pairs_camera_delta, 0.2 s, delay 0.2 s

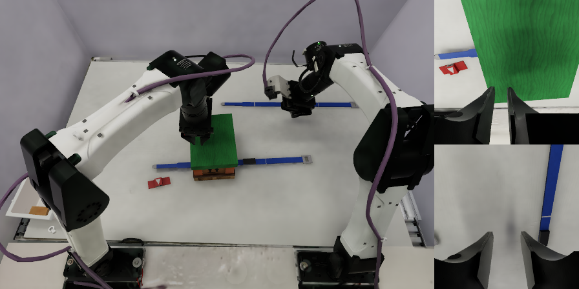R 246 -113 740, -33 32 89, 0 -94 34, 35. L -51 -16 614, 1 26 96, 100 3 -2, 14. Camera 706, -1 -45 -89

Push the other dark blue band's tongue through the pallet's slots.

R: position x=+78 y=-59 z=+47 rotation rx=+1.4 ry=+13.4 rz=-4.4 grip=+1 | L: position x=+0 y=+0 z=+0 rotation rx=+0.0 ry=+0.0 rz=+0.0
